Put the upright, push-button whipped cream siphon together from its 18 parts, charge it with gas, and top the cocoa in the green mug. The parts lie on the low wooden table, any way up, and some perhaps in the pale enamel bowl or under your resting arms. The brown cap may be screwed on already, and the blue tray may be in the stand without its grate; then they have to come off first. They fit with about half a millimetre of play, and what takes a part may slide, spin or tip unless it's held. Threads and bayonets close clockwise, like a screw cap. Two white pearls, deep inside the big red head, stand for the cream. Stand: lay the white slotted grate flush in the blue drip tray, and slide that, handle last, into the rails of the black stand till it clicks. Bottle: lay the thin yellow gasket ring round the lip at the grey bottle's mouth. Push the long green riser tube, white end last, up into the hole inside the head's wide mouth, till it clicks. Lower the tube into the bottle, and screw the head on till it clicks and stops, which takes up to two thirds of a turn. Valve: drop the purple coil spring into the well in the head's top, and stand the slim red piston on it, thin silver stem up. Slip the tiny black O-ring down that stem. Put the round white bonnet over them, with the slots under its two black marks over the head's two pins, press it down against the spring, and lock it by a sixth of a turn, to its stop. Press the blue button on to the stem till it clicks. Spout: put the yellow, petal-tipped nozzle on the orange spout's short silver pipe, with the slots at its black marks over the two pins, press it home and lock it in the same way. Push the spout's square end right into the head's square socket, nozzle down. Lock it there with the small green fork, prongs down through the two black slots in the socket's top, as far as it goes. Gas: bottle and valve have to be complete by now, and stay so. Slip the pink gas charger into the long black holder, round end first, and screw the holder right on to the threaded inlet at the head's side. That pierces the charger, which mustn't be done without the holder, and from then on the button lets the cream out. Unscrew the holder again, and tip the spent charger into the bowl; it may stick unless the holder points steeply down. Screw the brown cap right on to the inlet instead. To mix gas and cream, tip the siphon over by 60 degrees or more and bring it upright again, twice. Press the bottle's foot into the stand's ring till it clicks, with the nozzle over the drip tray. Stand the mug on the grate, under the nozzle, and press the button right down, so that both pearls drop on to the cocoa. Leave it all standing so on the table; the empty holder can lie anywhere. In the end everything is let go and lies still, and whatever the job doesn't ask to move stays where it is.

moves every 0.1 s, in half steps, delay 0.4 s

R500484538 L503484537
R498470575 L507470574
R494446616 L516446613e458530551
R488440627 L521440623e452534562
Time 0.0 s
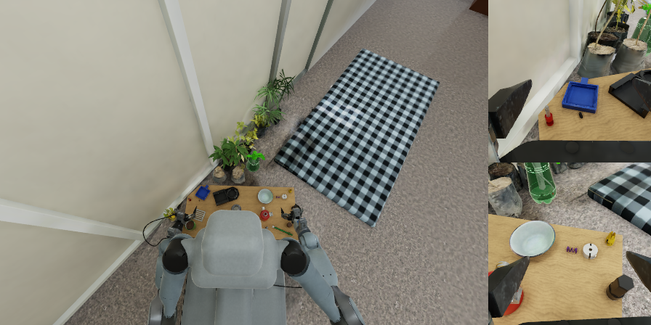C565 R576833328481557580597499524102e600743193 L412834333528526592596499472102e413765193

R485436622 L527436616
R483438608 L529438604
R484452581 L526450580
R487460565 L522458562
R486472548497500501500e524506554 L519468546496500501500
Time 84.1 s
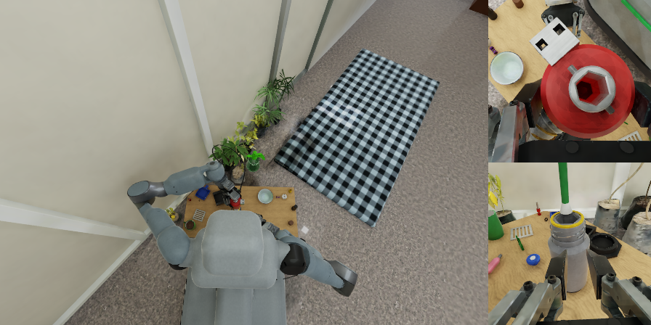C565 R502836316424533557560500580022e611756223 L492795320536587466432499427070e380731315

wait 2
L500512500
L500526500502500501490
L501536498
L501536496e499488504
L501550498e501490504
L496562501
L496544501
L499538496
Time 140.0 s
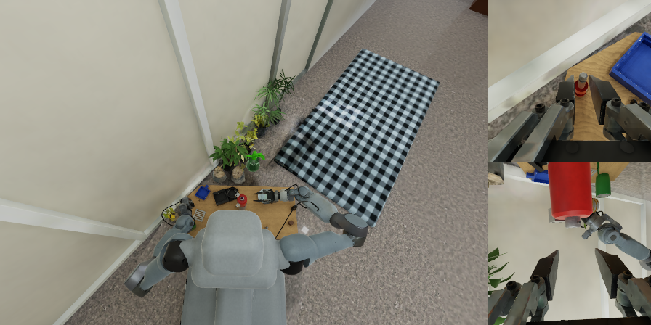C565 R515809333404527500499498400042e624733272 L400864348484571569597500523008e382767223

L504500499
L504500499
L505500497
L505500497
L504500499
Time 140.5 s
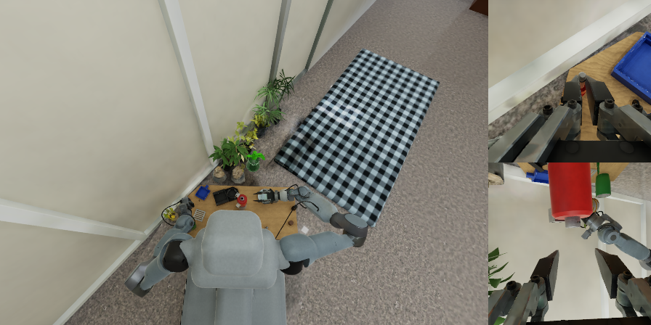C565 R515809333404527500499498400042e625733272 L400864348483571569597500523008e382766223

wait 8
R497500503479510499500 L507466498498506499493
R496500505461522498500 L511434497496510501493
R493500502449526500500 L531398502488526504493
R492500499445528501500 L559386498482542505493
R492500499444530503500 L579380503484550505493
R494498500444530503500 L587388497484550503493
R492502499444530505500 L594396495487550502493
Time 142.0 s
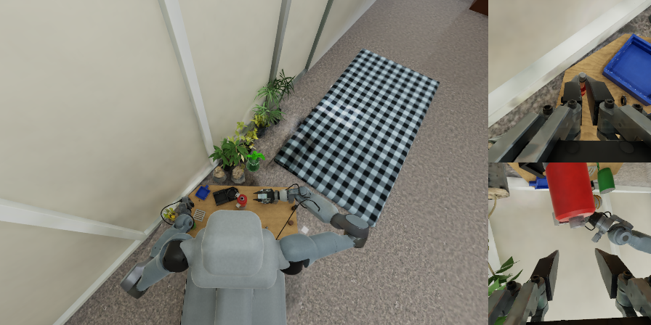C565 R515809335404529506486475404042e625732270 L404855346489575565599502514008e376760224

R491500501445530507500 L597396500491550503493e438418591
R492500499446530510500 L602404498491550501493e445418602
R492500499446530510500 L603410494493552502493
R492502499446532510500e503502478 L610418492492552498493
R491500501448532512500e504502476 L607422493495554496493e482400627
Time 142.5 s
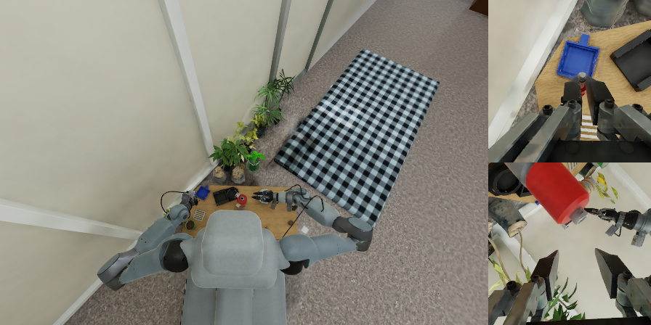C565 R514809338407532518465432436042e627729267 L426829344513585552595503470008e361742238

R493496502449530513500 L615426489497558497493e496404629
R493498502451530514500 L630420484496568494493e506402641
R493496502462524513500 L648418479499578491493e518408651
R492500498472518510500 L664416476499590489493e532418660
R496500499486510504500 L657426478503594490493e541428659
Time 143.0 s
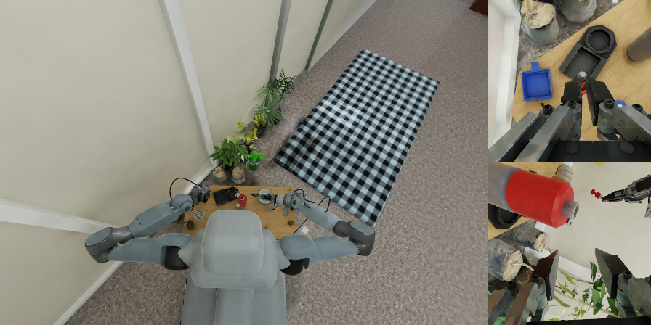C565 R513810340411534529461409488042e628729263 L450813341533586538577499436008e354726263

R497498497 L640440483507590492493e547434652
L601462489508572494493e543444619
L554484503508544496493
L536502506504526493493
L544506502503526490493
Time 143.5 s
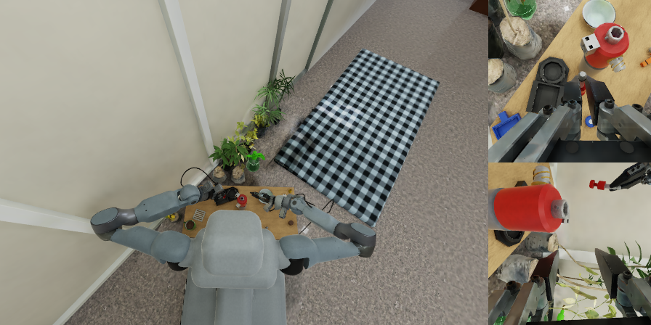C565 R512810340413535534468406512042e628728262 L480801336556581515537492407008e357719283

L544510502504528489493
L539514502504526487493
L535522501504526487493e527504538
L536526499504528487493e531510540
L519518506504516493493
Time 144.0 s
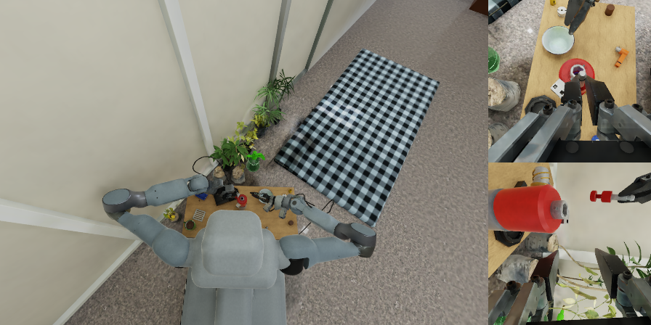C565 R512810340413535534468406512042e628728261 L494800334565576499503496400008e365715301

L501508509
L499502504
hold
hold
hold
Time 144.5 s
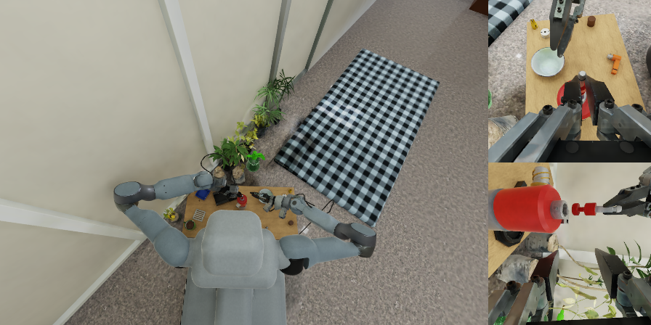C565 R512810340413535534468406512042e628728261 L501803334570571490486500401008e371717308

hold
hold
hold
L497504501
L498510499500496500493
L498516499
L499512496
L501504496
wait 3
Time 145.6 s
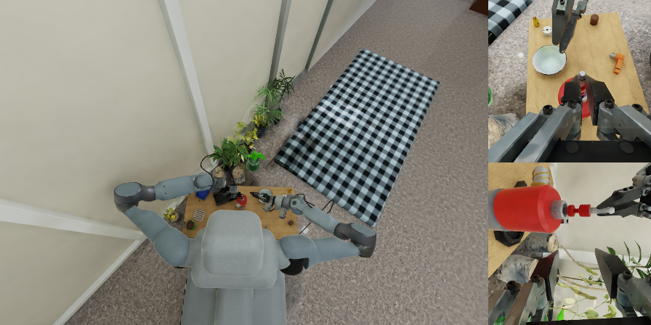C565 R512810340413535534468406512042e628728261 L501806334570570491488500401008e371717308

L501502498501498503493
L501504498503496505493
L502506494
L502508494
L501516496
L500520500
L500518500
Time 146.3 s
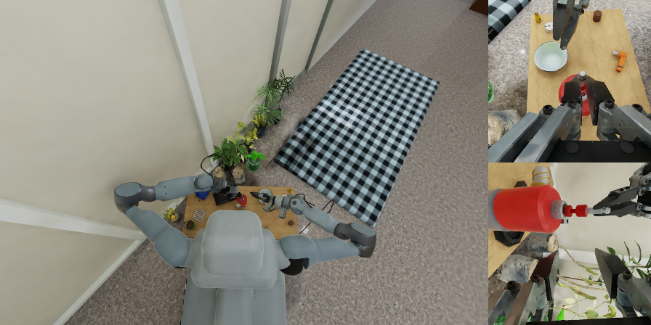C565 R512810340413535534468406512042e628728261 L501807335569572494490501401008e371718308

L500516500
L500514500
L500516500
L500516500
L501510498
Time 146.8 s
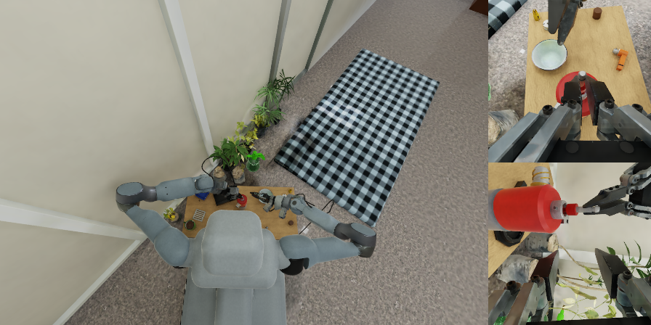C565 R512810340413535534468406512042e628728261 L501810334569572494490501401008e371719309

hold
hold
hold
L500500500500500500522
L500500500500500500522
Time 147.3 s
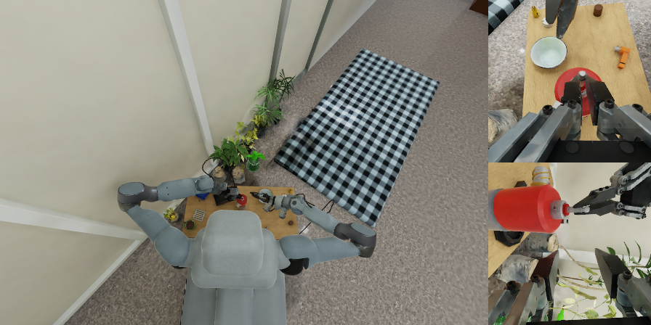C565 R512810340413535534468406512042e628728261 L501813334569572494490501401008e372720309

L500500500500500500519
L500500500500500500506
hold
hold
hold
hold
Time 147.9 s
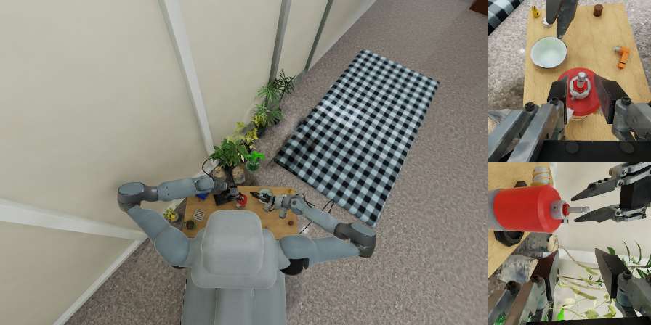C565 R512810340413535534468406512042e628728261 L501813334569572494490501401028e371719308

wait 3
L477476501
L454454504
L446448510
L453452510499498502500
L457470509500496506496
L461482510499494508500
L461494504499496510500
L458500507499494510500
